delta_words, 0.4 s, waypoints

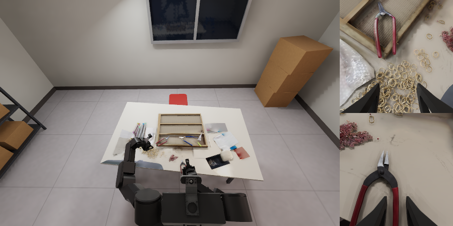R 105 1203 477, -15 72 68, 98 0 22, 25. L -201 1119 641, 55 79 26, 54 -11 -83, 49. Camera 1216, -2 74 68, 100 3 0

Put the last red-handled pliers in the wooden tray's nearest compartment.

R down 2 tipaway 0 close 25 L right 0 tipaway 0 open 1
